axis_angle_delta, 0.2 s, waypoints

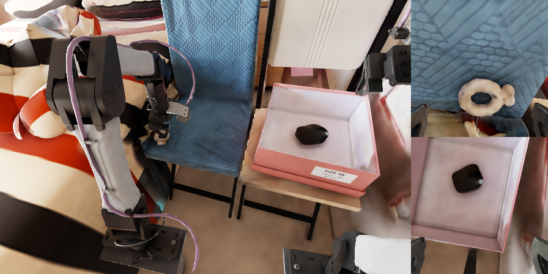R 282 -274 305, 46 0 -89, 1 -100 0, 90. L 364 275 68, 1 5 -100, -99 -11 -1, 89. Camera -82 -5 559, 63 19 -76, 18 -98 -10

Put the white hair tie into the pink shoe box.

right position: 0.0 0.0 0.0
left position: -0.7 1.5 -0.8; rotation: 0.55 0.47 -0.69 2.3; gripper: 9.0
